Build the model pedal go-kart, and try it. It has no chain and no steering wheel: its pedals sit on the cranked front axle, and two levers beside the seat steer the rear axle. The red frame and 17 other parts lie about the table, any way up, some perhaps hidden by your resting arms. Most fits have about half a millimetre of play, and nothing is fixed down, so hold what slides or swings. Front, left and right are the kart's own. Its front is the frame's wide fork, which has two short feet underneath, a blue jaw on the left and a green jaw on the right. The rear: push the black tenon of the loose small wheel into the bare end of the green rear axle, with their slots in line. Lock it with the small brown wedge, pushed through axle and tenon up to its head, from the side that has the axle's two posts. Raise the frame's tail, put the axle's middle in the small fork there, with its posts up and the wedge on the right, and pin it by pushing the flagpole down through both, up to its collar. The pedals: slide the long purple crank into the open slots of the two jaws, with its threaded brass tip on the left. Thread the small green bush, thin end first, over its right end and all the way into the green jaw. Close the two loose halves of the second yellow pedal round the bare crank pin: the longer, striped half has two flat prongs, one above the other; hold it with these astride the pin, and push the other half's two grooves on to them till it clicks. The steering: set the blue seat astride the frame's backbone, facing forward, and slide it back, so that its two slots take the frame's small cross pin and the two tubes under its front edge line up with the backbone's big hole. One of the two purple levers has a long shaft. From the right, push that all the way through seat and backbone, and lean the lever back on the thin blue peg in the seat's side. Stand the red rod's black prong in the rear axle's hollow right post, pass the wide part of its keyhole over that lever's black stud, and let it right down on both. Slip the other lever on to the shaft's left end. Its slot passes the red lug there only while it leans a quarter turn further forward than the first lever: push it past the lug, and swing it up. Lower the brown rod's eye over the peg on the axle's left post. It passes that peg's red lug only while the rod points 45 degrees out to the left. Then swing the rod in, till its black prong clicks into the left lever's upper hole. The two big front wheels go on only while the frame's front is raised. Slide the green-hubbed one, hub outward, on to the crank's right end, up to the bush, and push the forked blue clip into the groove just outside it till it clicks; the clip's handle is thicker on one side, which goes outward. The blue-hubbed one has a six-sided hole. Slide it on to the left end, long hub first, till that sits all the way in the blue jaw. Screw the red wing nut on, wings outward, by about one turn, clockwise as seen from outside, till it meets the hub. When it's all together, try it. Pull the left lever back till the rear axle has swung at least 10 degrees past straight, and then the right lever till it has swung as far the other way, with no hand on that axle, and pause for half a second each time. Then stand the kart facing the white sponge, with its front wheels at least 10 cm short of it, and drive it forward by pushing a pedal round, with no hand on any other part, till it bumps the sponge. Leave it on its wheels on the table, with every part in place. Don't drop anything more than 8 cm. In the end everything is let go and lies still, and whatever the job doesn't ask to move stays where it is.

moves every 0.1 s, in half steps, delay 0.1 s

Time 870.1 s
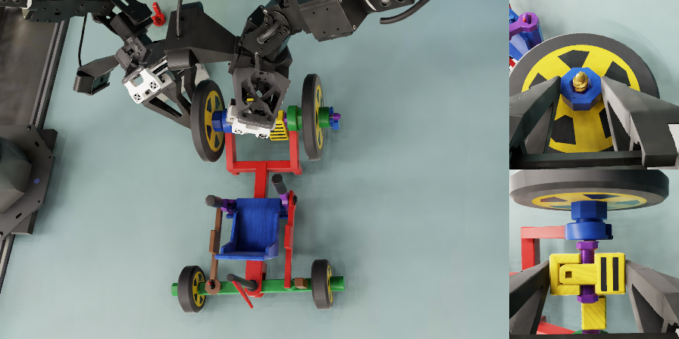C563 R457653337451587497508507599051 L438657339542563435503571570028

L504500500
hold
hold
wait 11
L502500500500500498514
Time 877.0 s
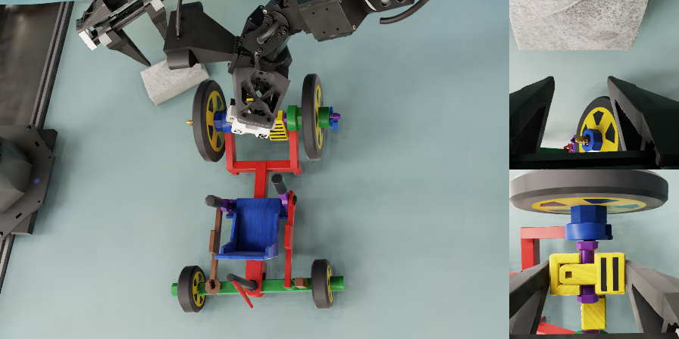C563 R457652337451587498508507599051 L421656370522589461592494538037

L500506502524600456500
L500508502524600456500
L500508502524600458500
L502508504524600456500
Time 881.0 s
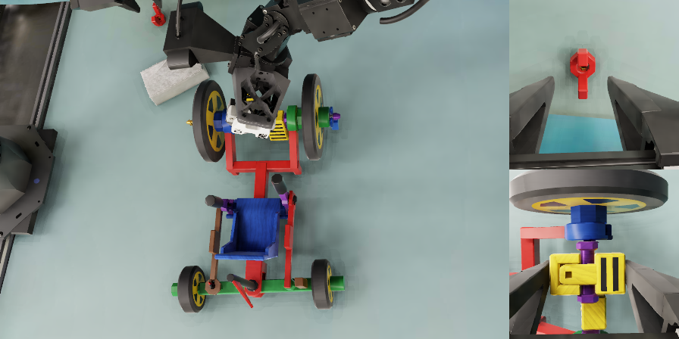C563 R457652337451587498508507599051 L409664404501600499400501498037

L500506504
L500506502
L500506502
L500506502
L500506502
L500506502
L500506502
L500506502
L500506502
L500506502
L500506502
L500506502
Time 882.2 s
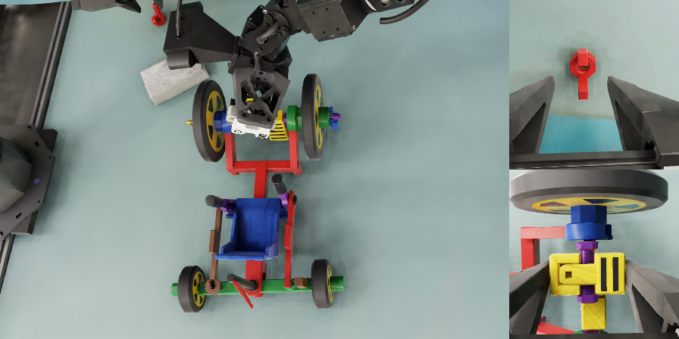C563 R457652337451587498508507599051 L409665404501600500400501499037

hold
hold
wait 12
L500510500502500500500
L498518500
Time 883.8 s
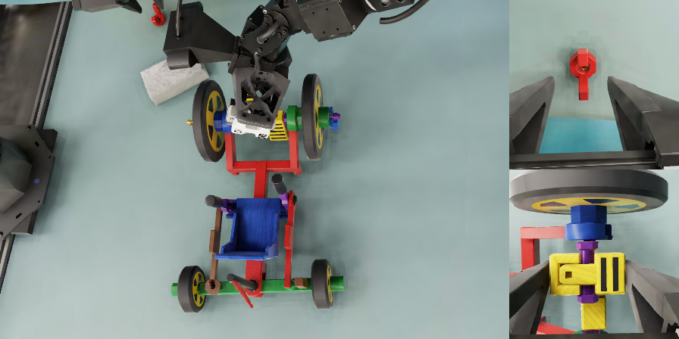C563 R457652337451587498508507599051 L409666405501600500400501500037

L498524500504502500500
L494526497
L494522495
L493522493
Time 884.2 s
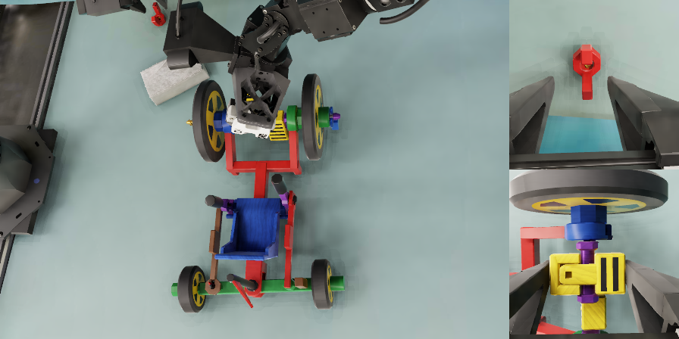C563 R457652337451587498508507599051 L410668406502600503400502500037

L493522493
L493522491
L493522491
L493516491
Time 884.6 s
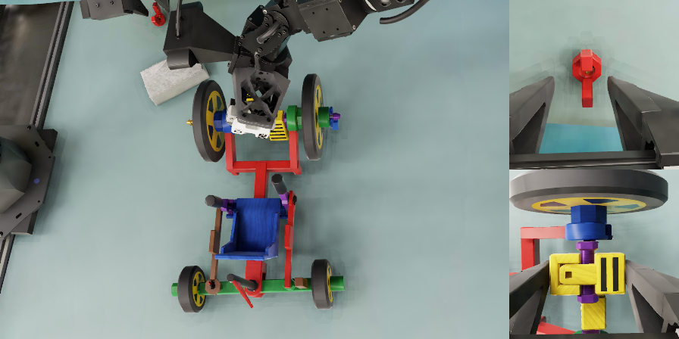C563 R457652337451587498508507599051 L410671406502600503400502501037

L493512491
L493508491
L493508491
L493508493
L493508493
L495506492
L495506492
L493506491
L493506491
L495506492
L495506492
L493506491
L493506491
L495506492
L495506492
L496504494
L497504494
L496504494
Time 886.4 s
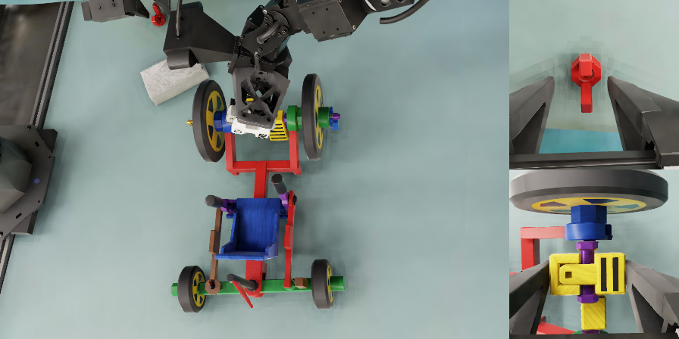C563 R457652337451587498508507599051 L410672406502600503400502501037

L497504494
L497504494
L497504494
L496504496
L496504496
L498502496
L496502496
L497502494
L498502496
hold
L500502496
L498502496
L498502496
hold
L500502496
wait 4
L498502496
L496504494
L498502496
hold
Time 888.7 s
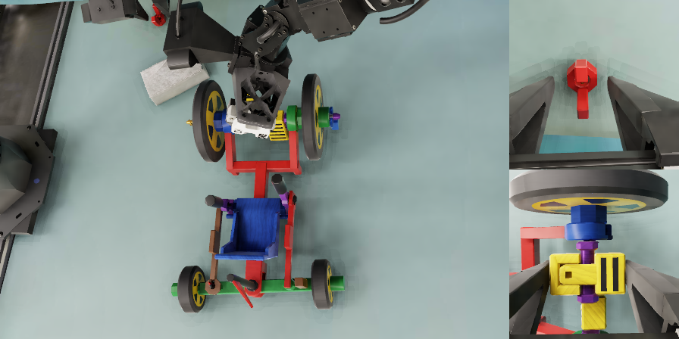C563 R457652337451587498508507599051 L409673406501600502400501501037

hold
hold
L500502500
L500506500
L500510500
